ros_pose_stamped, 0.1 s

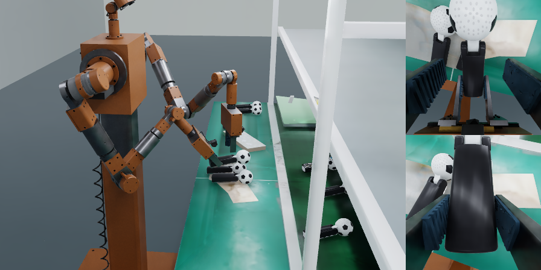R 391 12 110, 61 20 -77, 31 -95 0, 41. L 444 28 172, 0 0 -100, 31 -95 0, 62. Camera 522 -1775 875, -10 93 -34, 99 11 0
right_pose: {position: {x: 0.3912, y: 0.0125, z: 0.1101}, orientation: {x: -0.928, y: -0.146, z: -0.337, w: 0.055}}
right_gripper: {position: 0.0412}
left_pose: {position: {x: 0.4439, y: 0.0278, z: 0.1717}, orientation: {x: -0.987, y: -0.158, z: 0.000, w: 0.001}}
left_gripper: {position: 0.0618}

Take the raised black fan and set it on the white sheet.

right_pose: {position: {x: 0.3912, y: 0.0125, z: 0.1102}, orientation: {x: -0.928, y: -0.146, z: -0.337, w: 0.055}}
right_gripper: {position: 0.0000}
left_pose: {position: {x: 0.4438, y: 0.0283, z: 0.1530}, orientation: {x: -0.988, y: -0.157, z: -0.001, w: 0.000}}
left_gripper: {position: 0.0620}
